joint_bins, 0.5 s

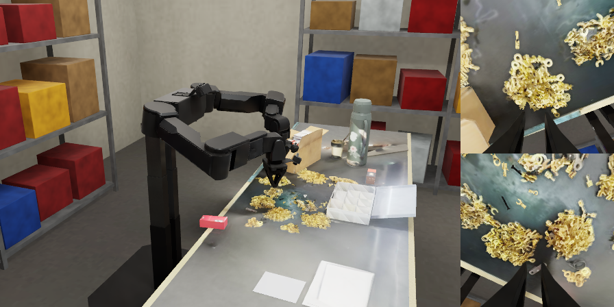R joints -80 30 88 -102 -82 -35 88, 546 -99 100, 0 1 -100, 60 -80 -1, 15. L joints 78 -39 -88 115 81 45 -88, 497 143 96, -1 0 -100, -52 -86 0, 21. Torso joints 100. Base. Camera 950 -1613 792, -34 88 -34, 93 36 0

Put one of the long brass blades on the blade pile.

128 128 128 128 128 128 128 41 128 128 128 128 128 128 128 57 128 147 127 127
